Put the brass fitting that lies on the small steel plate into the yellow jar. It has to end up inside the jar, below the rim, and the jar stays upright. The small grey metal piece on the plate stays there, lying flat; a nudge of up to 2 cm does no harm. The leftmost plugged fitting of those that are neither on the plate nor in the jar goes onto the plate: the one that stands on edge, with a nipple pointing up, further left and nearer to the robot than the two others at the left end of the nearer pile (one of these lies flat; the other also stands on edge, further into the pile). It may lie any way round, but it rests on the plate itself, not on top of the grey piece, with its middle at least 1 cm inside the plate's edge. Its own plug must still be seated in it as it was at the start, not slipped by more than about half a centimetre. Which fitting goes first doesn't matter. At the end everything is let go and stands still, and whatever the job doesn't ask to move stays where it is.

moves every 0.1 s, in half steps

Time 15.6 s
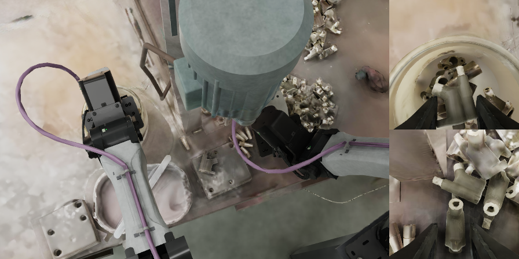C572 R536751336479579558593499536029 L454728334480586546592500540034

R495498504 L496510494
R495498504 L496510494
R495498504 L496510494
R497498505 L496506495
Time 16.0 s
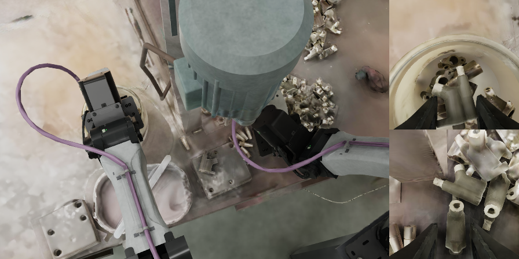C572 R536751337478579558593499536029 L454728334480586546592500540034

R498498504 L496506495
L496506495
L497506496
L497506496
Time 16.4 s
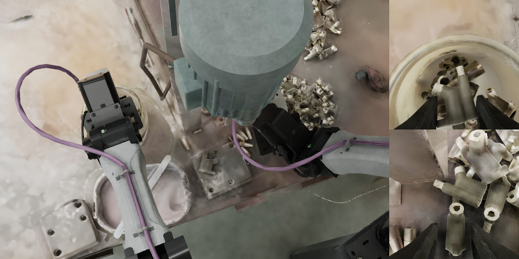C572 R536750337478579557593499537029 L454729333479586547592500540034

L500504496
L500504496
L502504496
L503504495
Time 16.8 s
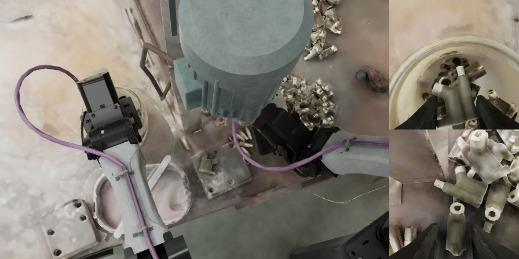C572 R536750337478579557593500537029 L453729334479586547592500540034

L503504495
L503504495
R500500500500500500471 L503504495498500499514
R500500500500500500471 L503504495498500499509
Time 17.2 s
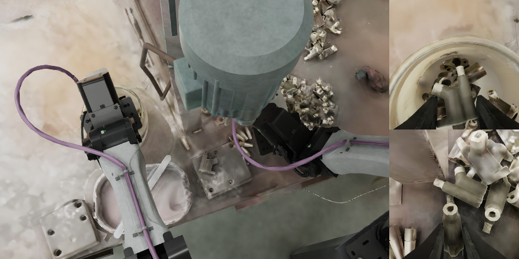C572 R536750337477579557593500537015 L453729334479586547592500540039

R500500500500500500486 L503504495498500499508
R500500500500500500485
R500500500500500500485
hold
R505490489 L502478496
R508480479 L503458495
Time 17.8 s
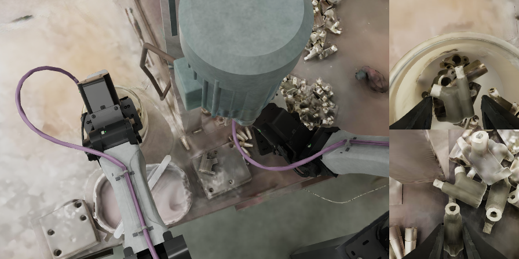C572 R536750337478579557593500537015 L454730333479586546592500540043

R514458469 L503430486
R518436460 L503400481
R508430445 L504394462
R501438433 L507394438505502503500
